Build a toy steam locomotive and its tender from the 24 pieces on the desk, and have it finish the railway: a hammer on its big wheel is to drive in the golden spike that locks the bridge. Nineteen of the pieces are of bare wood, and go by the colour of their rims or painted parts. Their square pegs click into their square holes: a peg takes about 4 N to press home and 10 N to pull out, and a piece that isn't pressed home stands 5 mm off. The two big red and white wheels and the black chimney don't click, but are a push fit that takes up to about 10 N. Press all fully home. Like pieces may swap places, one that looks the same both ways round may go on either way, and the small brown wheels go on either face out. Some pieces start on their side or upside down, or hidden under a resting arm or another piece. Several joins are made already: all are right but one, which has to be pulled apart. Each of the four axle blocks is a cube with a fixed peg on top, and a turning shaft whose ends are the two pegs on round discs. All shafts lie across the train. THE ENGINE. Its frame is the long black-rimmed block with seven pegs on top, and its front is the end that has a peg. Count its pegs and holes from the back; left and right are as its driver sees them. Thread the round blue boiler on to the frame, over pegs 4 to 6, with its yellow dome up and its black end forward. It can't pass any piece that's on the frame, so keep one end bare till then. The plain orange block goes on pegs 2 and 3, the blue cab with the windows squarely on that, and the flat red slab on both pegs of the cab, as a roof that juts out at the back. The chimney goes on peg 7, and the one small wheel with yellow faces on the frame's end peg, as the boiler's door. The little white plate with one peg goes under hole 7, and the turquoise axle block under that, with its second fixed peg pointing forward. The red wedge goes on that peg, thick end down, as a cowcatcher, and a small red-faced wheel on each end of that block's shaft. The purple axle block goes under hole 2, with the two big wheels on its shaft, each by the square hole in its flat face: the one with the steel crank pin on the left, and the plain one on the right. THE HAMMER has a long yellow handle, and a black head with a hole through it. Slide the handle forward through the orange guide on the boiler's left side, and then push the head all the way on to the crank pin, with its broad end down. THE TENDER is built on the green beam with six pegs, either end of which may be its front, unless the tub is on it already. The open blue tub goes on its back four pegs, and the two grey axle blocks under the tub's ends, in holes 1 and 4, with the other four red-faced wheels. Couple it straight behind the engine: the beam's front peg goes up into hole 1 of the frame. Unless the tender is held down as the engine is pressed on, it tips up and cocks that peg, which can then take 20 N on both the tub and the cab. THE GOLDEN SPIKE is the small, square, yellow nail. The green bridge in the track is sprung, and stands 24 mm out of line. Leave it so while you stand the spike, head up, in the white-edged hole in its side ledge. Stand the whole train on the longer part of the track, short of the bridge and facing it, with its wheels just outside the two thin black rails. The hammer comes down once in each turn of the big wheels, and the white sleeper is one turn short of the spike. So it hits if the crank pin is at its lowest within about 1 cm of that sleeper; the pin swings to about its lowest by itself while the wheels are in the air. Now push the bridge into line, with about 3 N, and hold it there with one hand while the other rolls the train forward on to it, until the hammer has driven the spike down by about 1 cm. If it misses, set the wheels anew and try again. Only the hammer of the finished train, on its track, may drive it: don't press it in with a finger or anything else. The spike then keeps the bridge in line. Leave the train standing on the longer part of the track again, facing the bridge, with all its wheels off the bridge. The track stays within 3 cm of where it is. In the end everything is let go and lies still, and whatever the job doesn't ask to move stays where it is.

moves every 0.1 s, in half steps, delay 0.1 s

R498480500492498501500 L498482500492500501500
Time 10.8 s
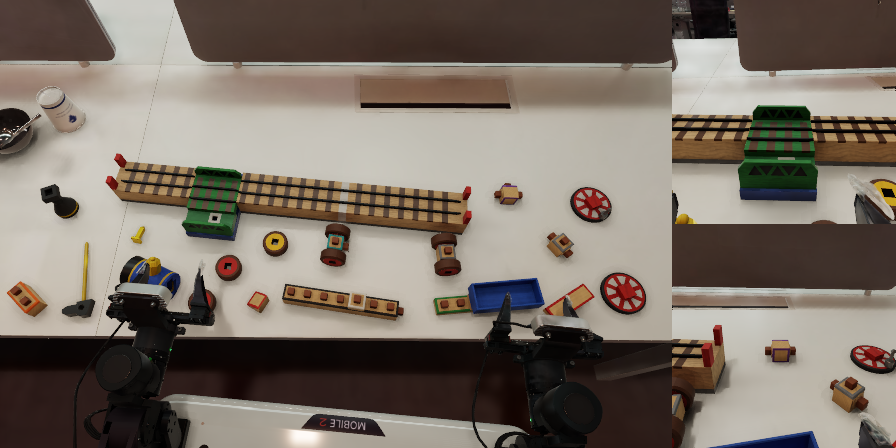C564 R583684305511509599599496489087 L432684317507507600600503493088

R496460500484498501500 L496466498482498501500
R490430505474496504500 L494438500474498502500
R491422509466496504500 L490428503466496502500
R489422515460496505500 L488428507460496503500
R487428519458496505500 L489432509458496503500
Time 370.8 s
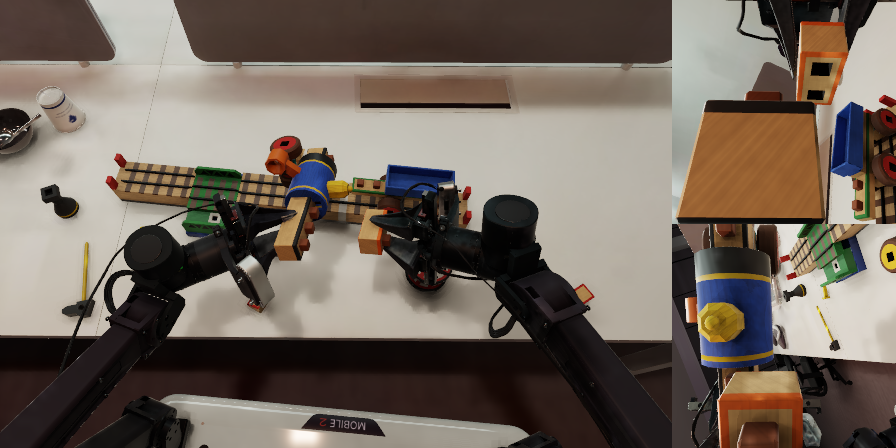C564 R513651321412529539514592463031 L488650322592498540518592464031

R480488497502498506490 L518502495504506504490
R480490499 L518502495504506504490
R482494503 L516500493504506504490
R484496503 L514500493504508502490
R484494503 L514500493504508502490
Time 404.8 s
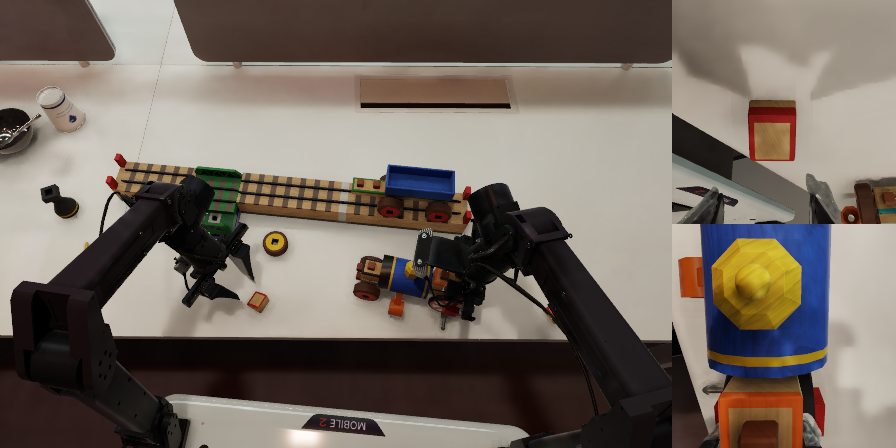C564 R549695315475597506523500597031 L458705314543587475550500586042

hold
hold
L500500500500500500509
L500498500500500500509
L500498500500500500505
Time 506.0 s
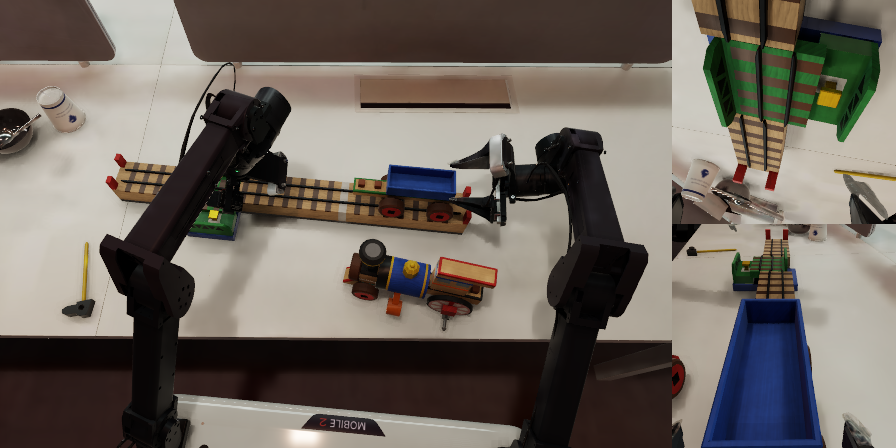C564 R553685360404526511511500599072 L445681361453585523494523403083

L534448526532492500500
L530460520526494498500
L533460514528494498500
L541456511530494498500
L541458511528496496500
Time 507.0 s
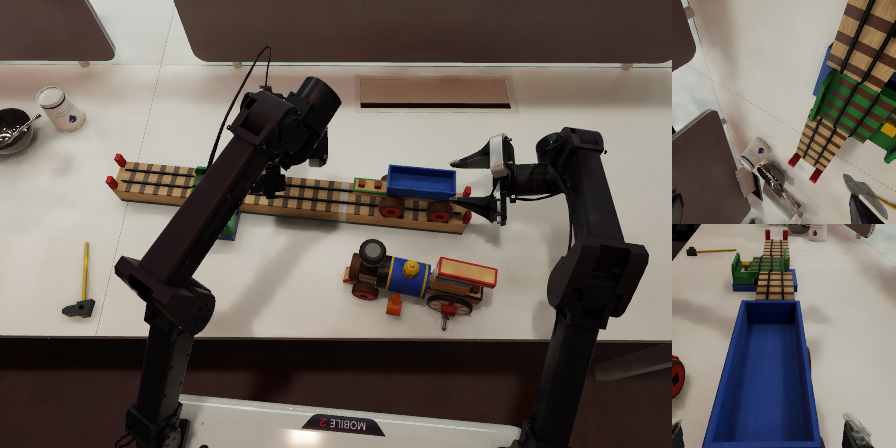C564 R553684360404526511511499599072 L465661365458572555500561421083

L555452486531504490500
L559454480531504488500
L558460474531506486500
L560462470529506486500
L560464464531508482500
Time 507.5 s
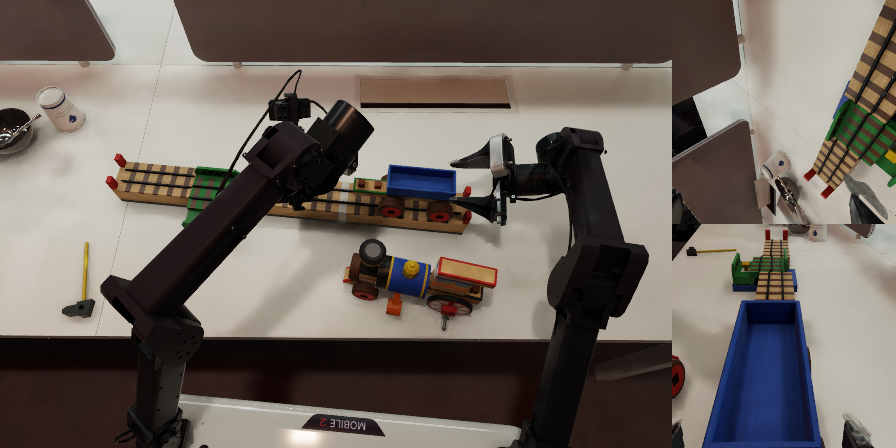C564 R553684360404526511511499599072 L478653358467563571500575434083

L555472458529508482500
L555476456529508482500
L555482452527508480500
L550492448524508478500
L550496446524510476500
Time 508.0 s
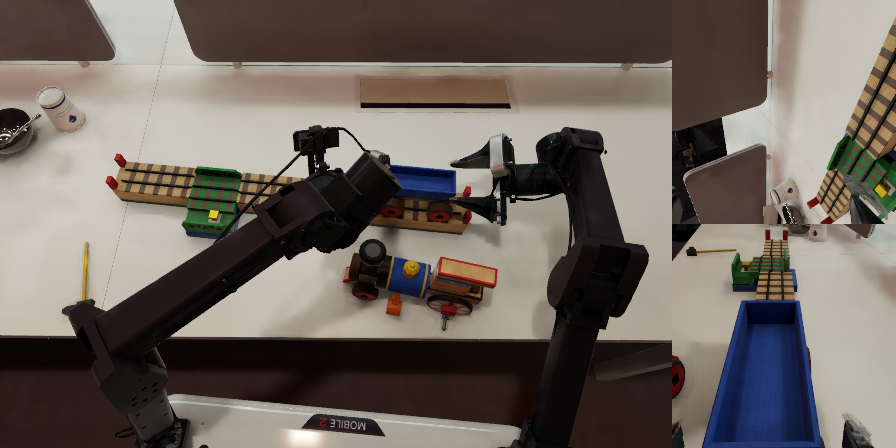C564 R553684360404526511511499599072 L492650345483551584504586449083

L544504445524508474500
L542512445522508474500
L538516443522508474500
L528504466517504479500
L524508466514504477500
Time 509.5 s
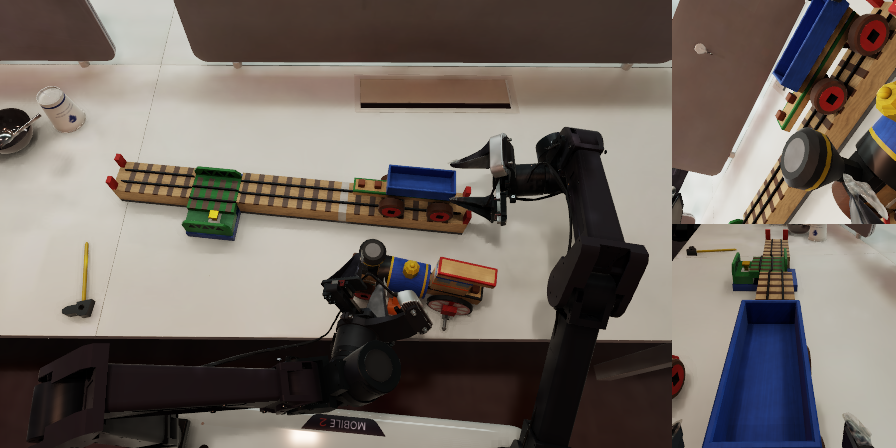C564 R553684360404526511511499599072 L516673310523522595550581469083

L559514490502494446500
L562512494502494448500
L564510497500492448500
L566510501500492446500
L564514501500492446500
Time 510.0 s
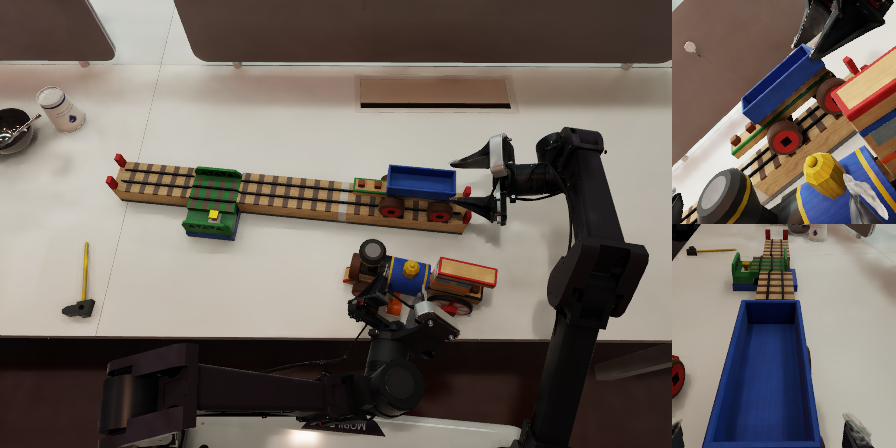C564 R553684360404526511511499599072 L529678309525514596574561472083

L562518501500492448500
L560518502498494448500
L536508499499496464500
L530510498500496466500
L534510496499496464500
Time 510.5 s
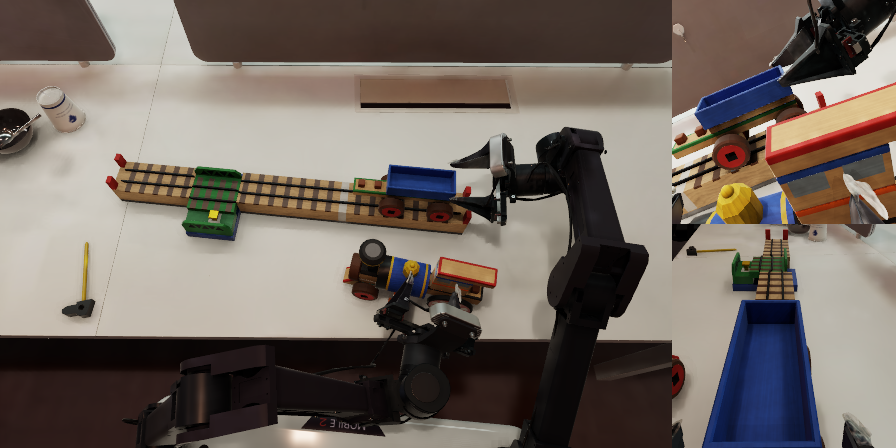C564 R553684360404526511511499599072 L541683310523507597590535476083

L532514494500498466500
L525512488498498468500
L519506487498498470500
L517506487498498472500
L515506489500500476500
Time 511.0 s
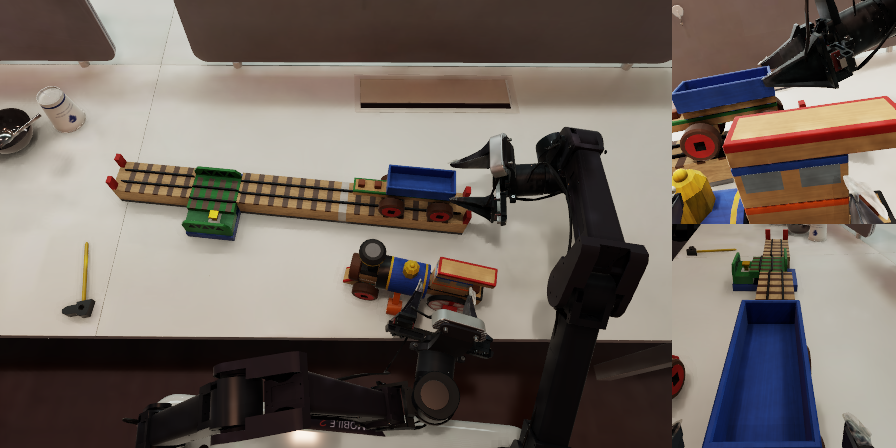C564 R553684360404526511511499599072 L547686308522503598596516478083

L509504487501500480500
L505502484499500480500
L505498480499500480500
L505500484499502484500
L503500490499502490500
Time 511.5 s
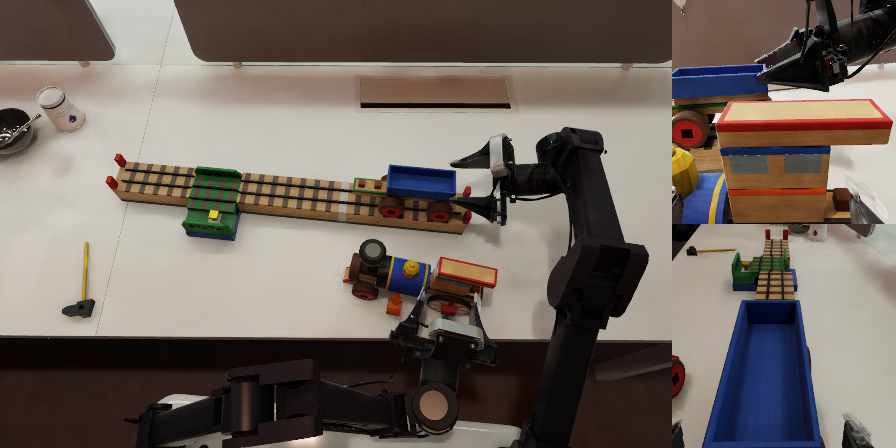C564 R553684360404526511511499599072 L548687305522501598598503478083

L502500496500500494500
hold
hold
L504500496
hold
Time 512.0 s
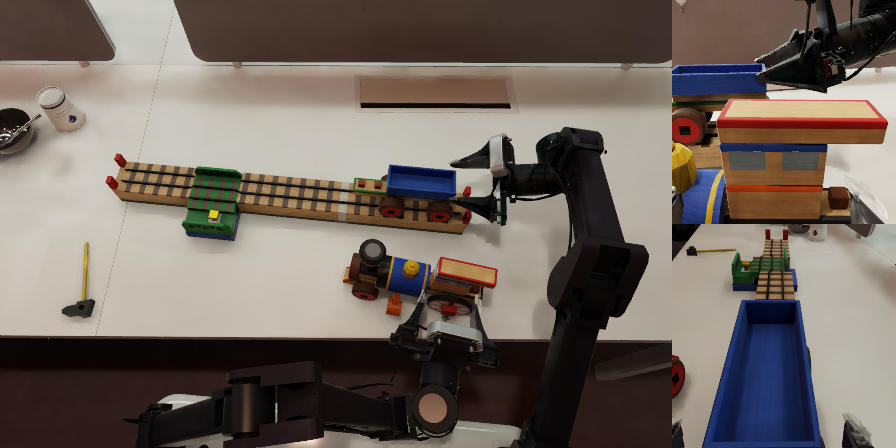C564 R553684360404526511511499599072 L548687305522501598598501478083

hold
hold
hold
hold
R478504502 L506500522
R462508505 L509500539
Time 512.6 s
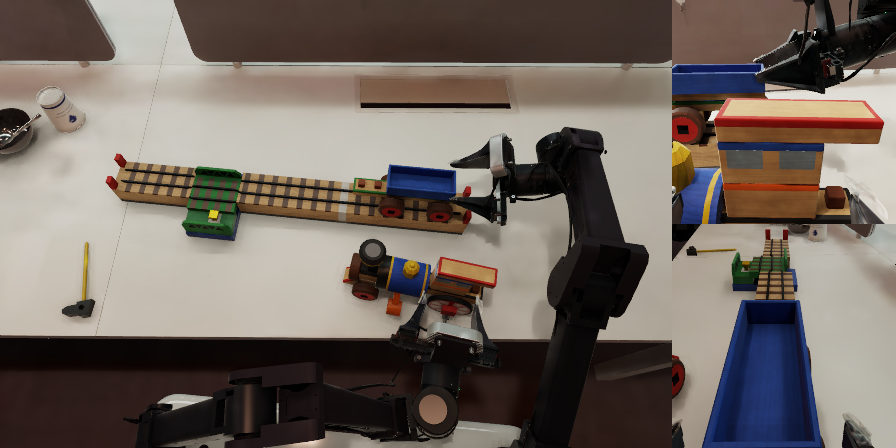C564 R553685360404526512512499599072 L549687305522500598598499478083

R466508506 L509502537
R468508506 L508502533
R472508504 L512502525
R478506506 L512502525
R486504505 L507502518
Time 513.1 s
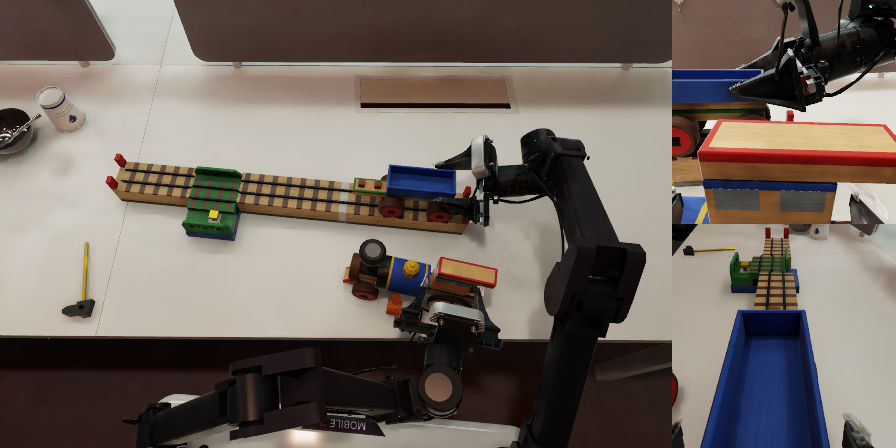C564 R546686361404526511512499599072 L550687312521501598598499479083

R486504503 L507502514
R486506503 L507500516
R484506503 L505502518
R484506503 L505502518
R484504503 L507502518
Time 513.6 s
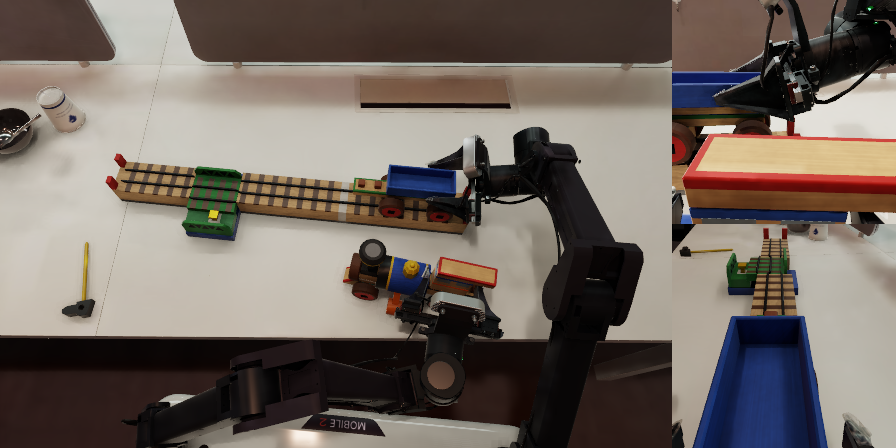C564 R543687361404526511512500599072 L551687316521501598598499479083

R488504503 L507500514
R494504500 L505502508
L504502502
hold
hold
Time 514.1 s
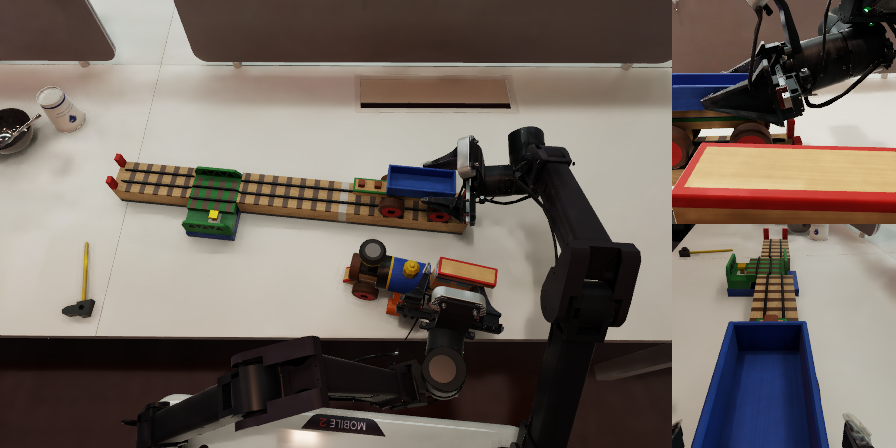C564 R541687361404526511512500599072 L551687318521501598598499479083

R500502500500500500460 L502502502502502500460
R500502500500500500460 L502500502502502500460
R500500500500500500460 L500498502502502500460
R500500500500500500460 L500498500500502500460
R500500500500500500460 L500498500500502500460
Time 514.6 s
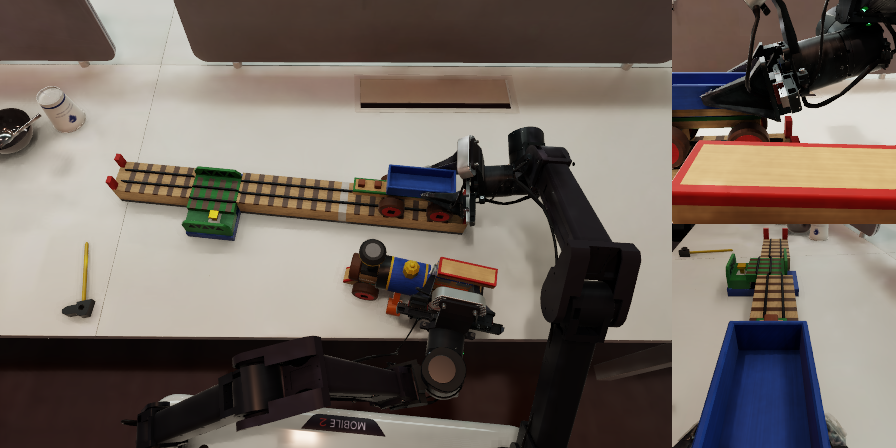C564 R541688361404526511512500599052 L552688318522500598598499478063

R500500500500500500460 L500500500500502500460
hold
hold
hold
hold
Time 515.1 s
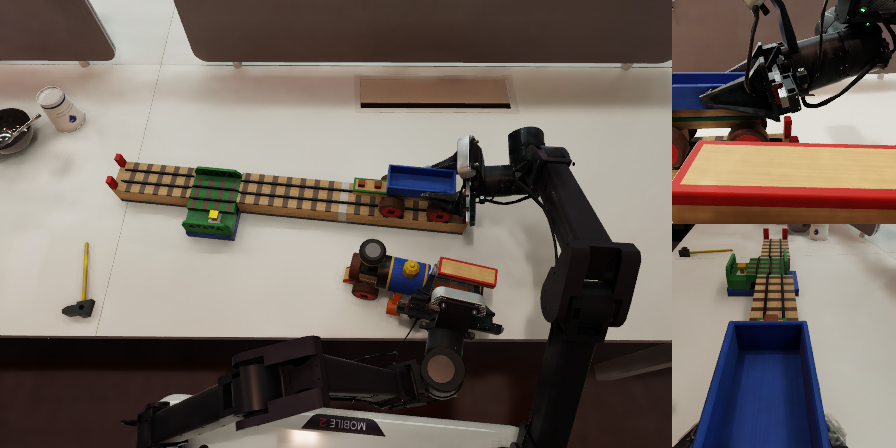C564 R541688361404526511512500599052 L552688318523500597597499477063

L500478500
L500456500
L498432502
L496408502
L483380517503496492490
L474364534505496490490
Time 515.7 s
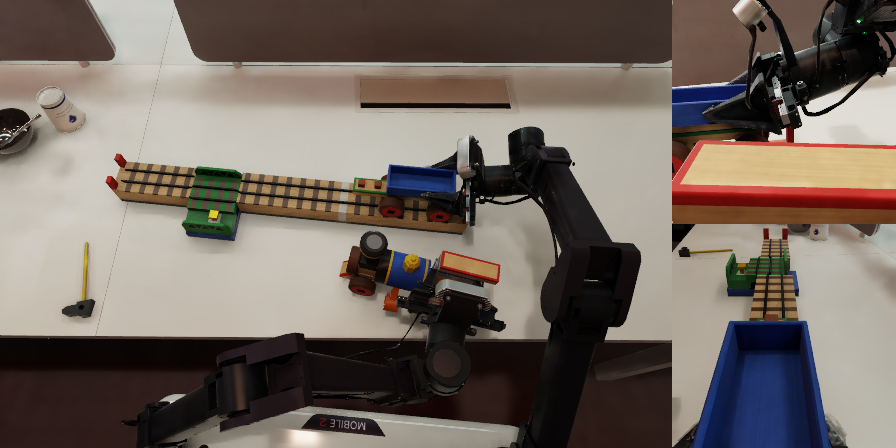C564 R541688361404526511512500599052 L551681318524503597597504476063

L458364553505494488490
L446372560505494490490
L437384565505494492490
L433392565505496492490
L436410557505496490490
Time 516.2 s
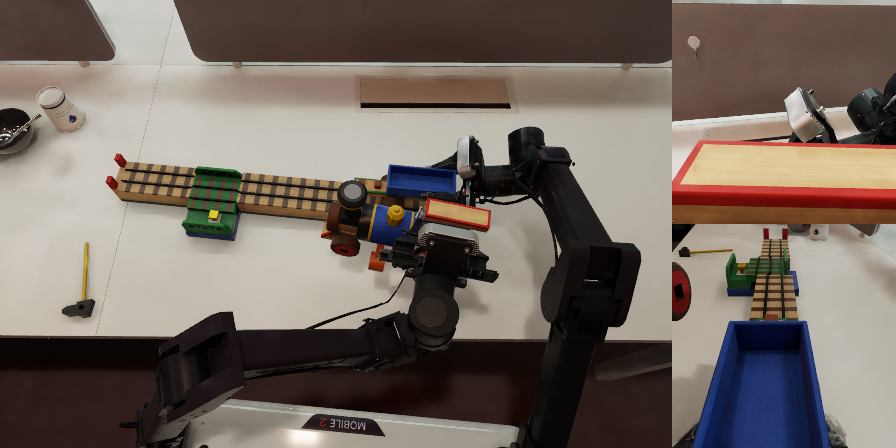C564 R541688361404526511512500599052 L541658332520501598598501480063

L441428548505496492490
L447438542505498492490
L468448524505500492490
L460446525507498491490
L452446532507498491490
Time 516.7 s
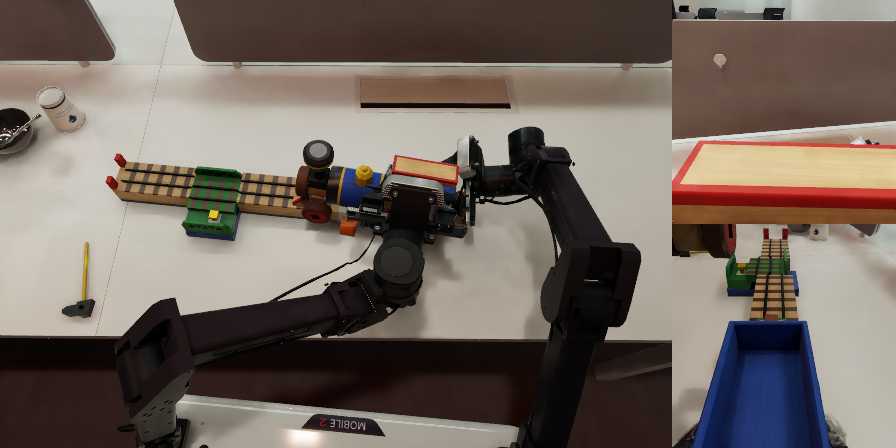C564 R541688361404526511512500599052 L529650344518502598598501482063

L437442543509496491490
L450446530509494489490
L450452528509494489490
L450458528507498491490
L435460541507496491490
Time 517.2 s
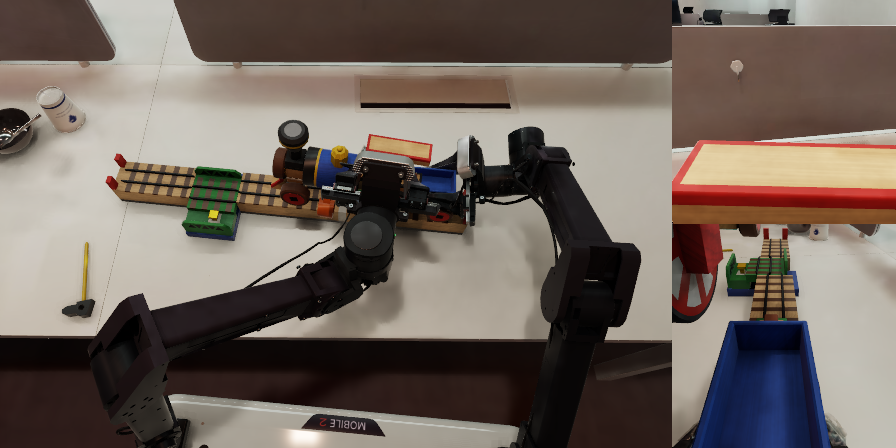C564 R541688361404526511512500599052 L519648352518502598598501482063

L446456530509492489490
L450464526509494489490
L452474526509498491490
L438478537511496491490
L450466528513492489490
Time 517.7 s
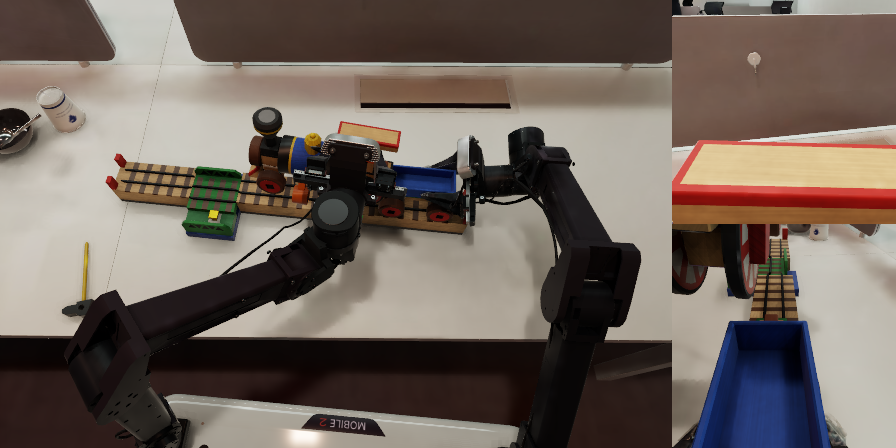C564 R541688361404526511512500599052 L506653362516505599599503484063

L455470521513492489490
L461480521515496487490
L450494530513494489490
L462480523513492489490
L475484516513494489490
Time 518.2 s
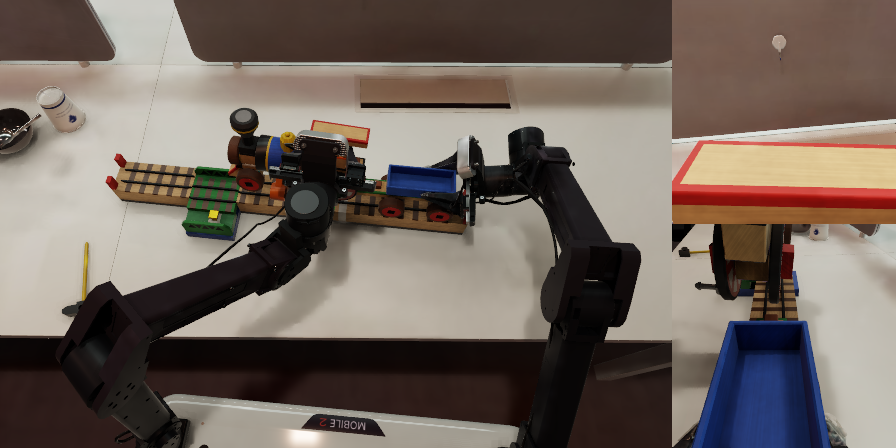C564 R541688361404526511512500599052 L497660367513507599599503486063

L489488511515498489490
L487494513515496491490
L483490513515494491490
L487474509515494489490
L490466507517494489490
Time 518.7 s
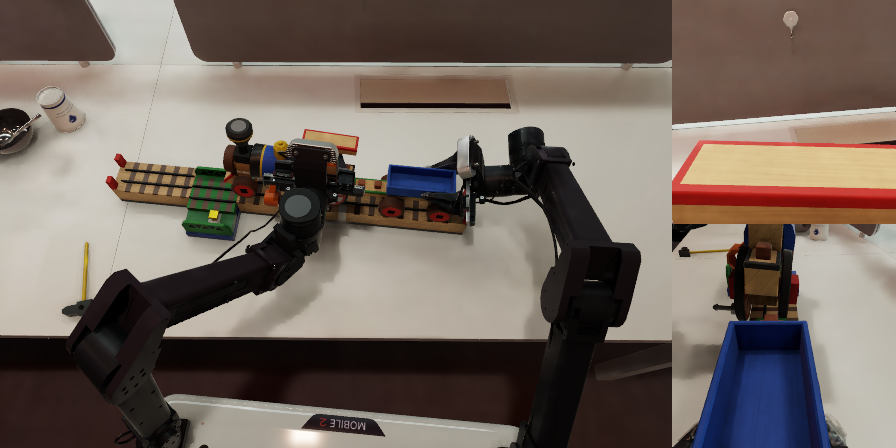C564 R541688361404526511512500599052 L494669369513508599599503487063

L494464504517496489490
L494466504517496491490
L494468504515494491490
L494466504517494491490
L494464502517494491490
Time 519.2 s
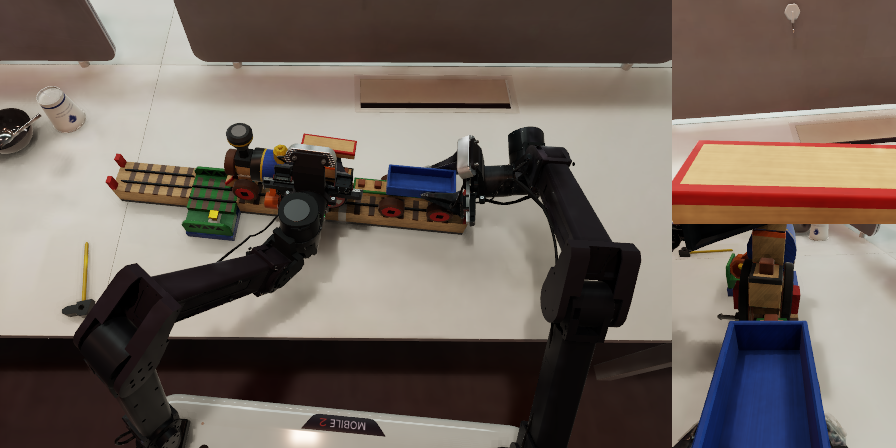C564 R541688361404526511512500599052 L493673370513508599599502487063

L494462502515494491490
L494460502515494491490
L494460502514494493490
L494460502514494493490
L494460504514494493490
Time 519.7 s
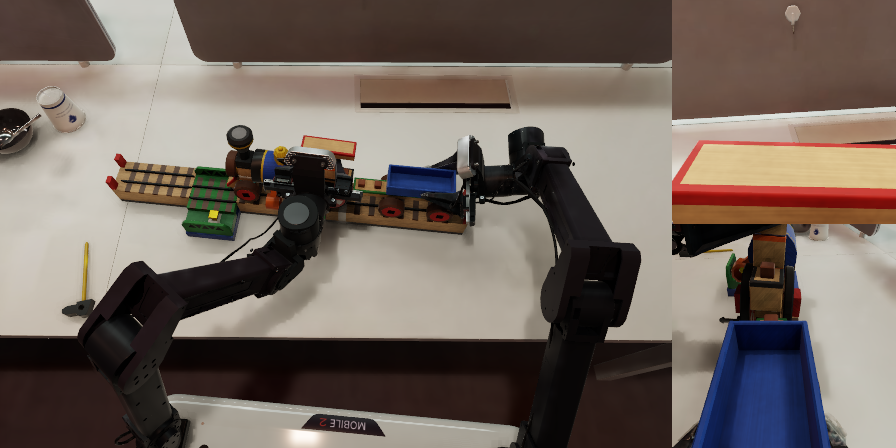C564 R541688361404526511512500599052 L493673370513506599599501487063

L494460504514494493490
L494460502514494493490
L496462502512496493490
L498468502510498495490
L502478500506500498490
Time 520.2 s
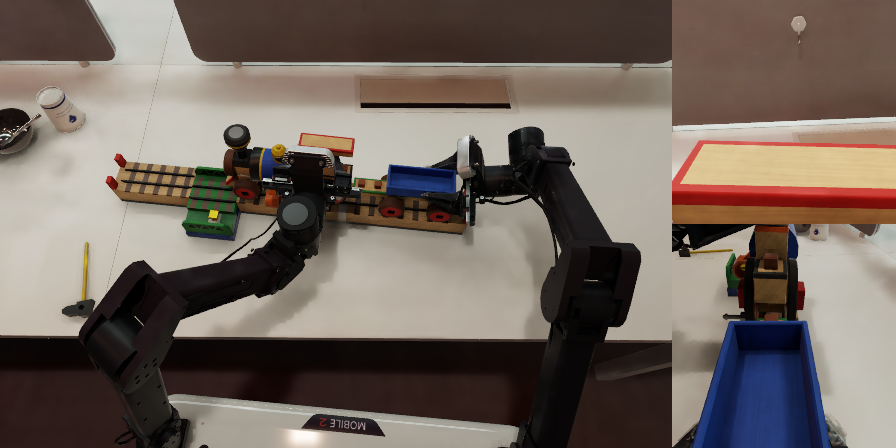C564 R541688361404526511512500599052 L492671370511503599599500489063

L502486500
L502492500
L500494500
L500496500
hold
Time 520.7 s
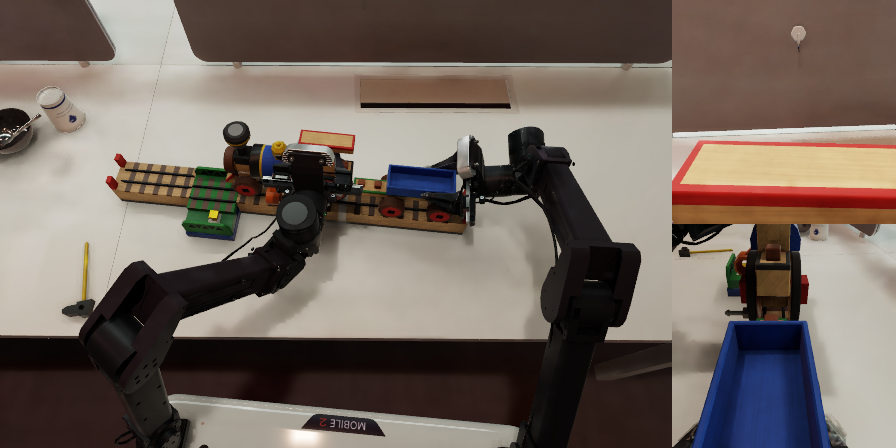C564 R541688361404526511512500599052 L493669370511501599599500489063

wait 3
L506498498
L514494493502498500490
L524498492
L528504494
L518512499
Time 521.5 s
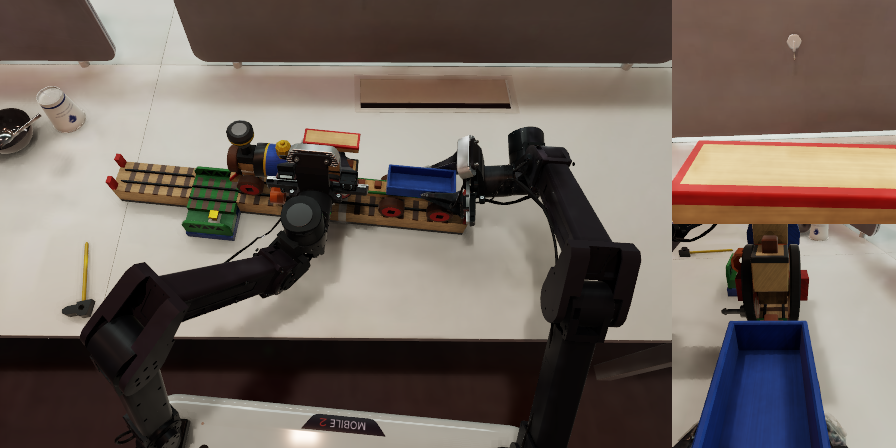C564 R541688361404526511512500599052 L496667369511499599599499489063

L514518501
L514516501
L518512499
L518512499
L512512499
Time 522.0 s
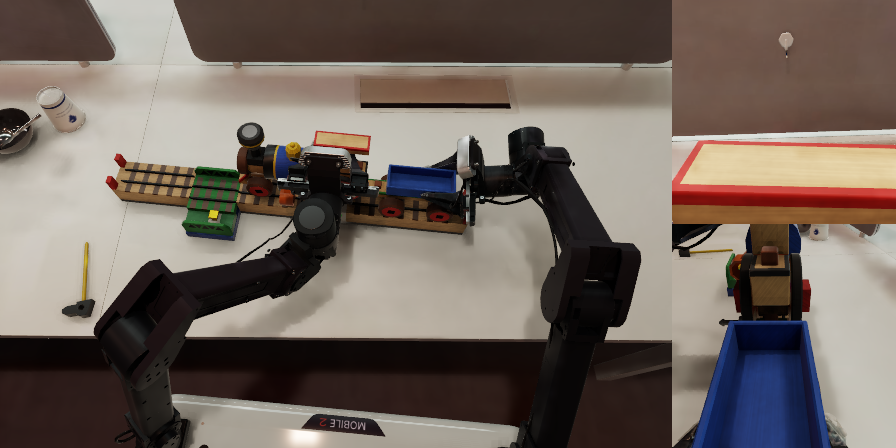C564 R541688361404526511512500599052 L500668369511499599599499489063

L506516500
L506518500
L504518502
L504518502
L502514502
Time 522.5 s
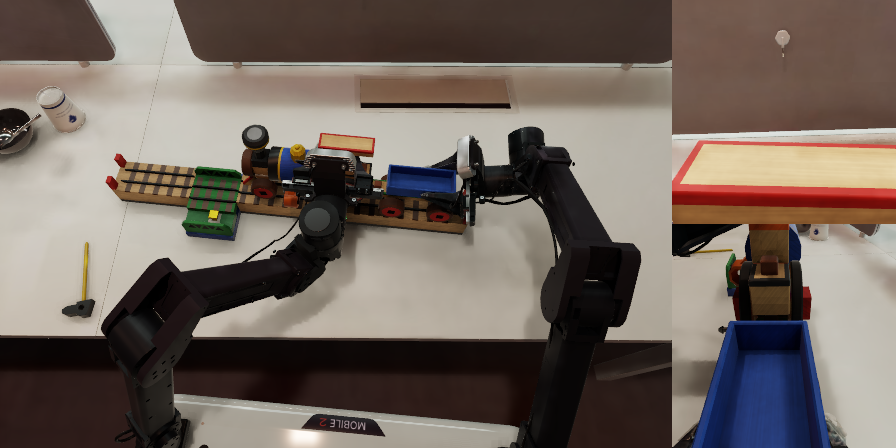C564 R541688361404526511512500599052 L501669369510499599599499490063

L502512500
L502510500
L502510500
L502510500
L502510500
L502508500
L502506500
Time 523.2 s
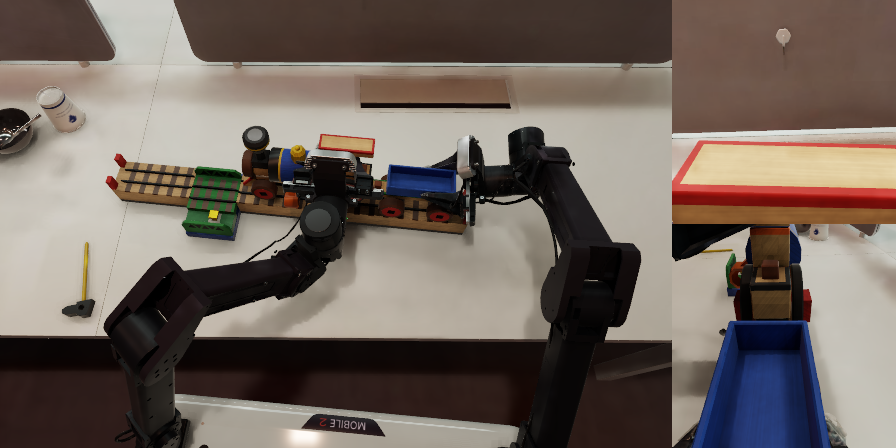C564 R541688361404526511512500599052 L501670369510499600600500490063

L500504500
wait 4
L500500500
L500502500
L500506500
L500508500
L500510500
L500510500
L500512500
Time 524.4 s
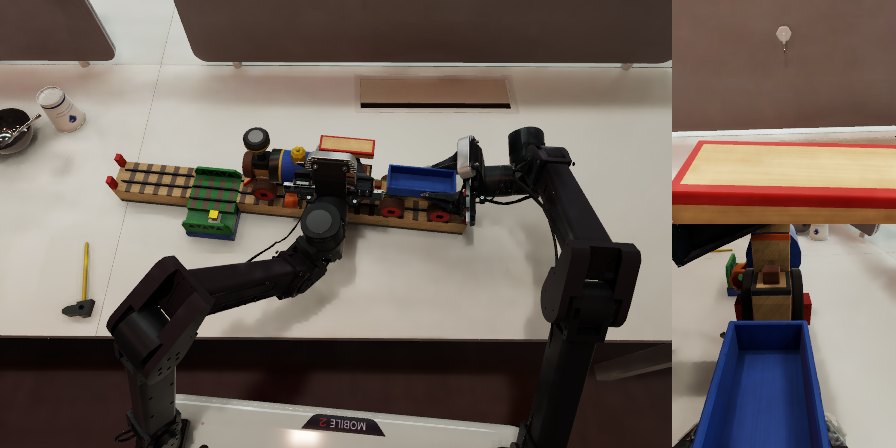C564 R541688361404526512512500599052 L501671369510499600600500490063

L500514500
L500518500
L500528500496502502490
L500540498492502507490
L500546498489502511490
